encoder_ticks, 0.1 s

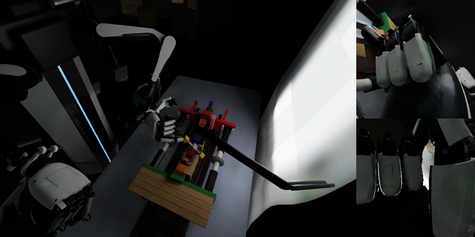R joints -29 -2 22 79 28 -156, 355 -358 231, 20 0 -98, -97 -11 -20, 0, tips 39 81 64, 39 57 67, 23 74 8, 39 72 -5, 53 72 -17. L joints 48 -84 49 157 67 -4, 432 52 137, 73 4 -68, 44 -79 43, 32, tips 29 -102 73, 31 -43 75, 20 -74 9, 32 -73 -5, 47 -73 -20. Camera 619 -317 679, -32 60 -73, 88 47 0
1716,2027,2304,2943,2361,279,0,39,81,64,39,57,67,23,74,8,39,72,-5,53,72,-17,2590,1098,2608,3834,2808,1999,32,29,-102,73,31,-43,75,20,-74,9,32,-73,-5,47,-73,-20

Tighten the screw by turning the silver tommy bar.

1716,2027,2304,2943,2361,279,0,39,81,64,39,56,67,23,74,8,39,72,-5,53,72,-17,2593,1085,2630,3840,2813,1995,37,29,-101,73,31,-44,74,20,-74,9,32,-73,-5,47,-73,-20
